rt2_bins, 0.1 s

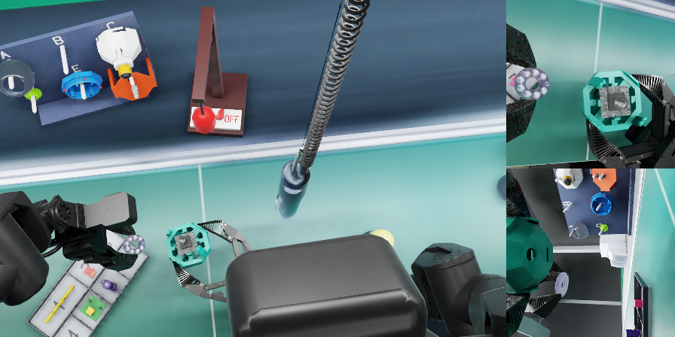R 259 164 159, 60 80 9, -80 60 0, 78. L 263 259 144, -4 -37 -93, -99 -7 7, 38. Camera 69 50 1217, 29 -3 -96, -11 -99 0

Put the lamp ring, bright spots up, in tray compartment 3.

0 128 128 128 128 128 128 79 131 136 119 128 128 128 171
